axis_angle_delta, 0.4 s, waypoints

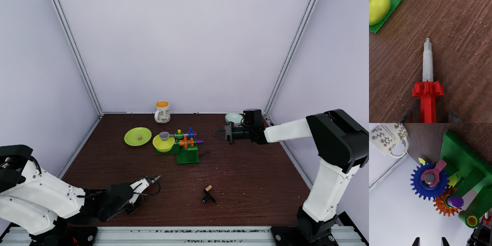R 388 -142 141, 32 88 -36, -71 -2 -71, 20. L 172 179 24, 70 -40 -60, -68 -62 -39, 34. Camera -171 6 665, 77 -1 -63, 0 -100 1

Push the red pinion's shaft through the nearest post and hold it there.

right position: 0.0 0.0 0.0; rotation: -0.20 0.98 0.03 0.2; gripper: 1.9
left position: 0.0 -0.1 0.1; rotation: -0.74 -0.10 0.66 0.5; gripper: 3.1
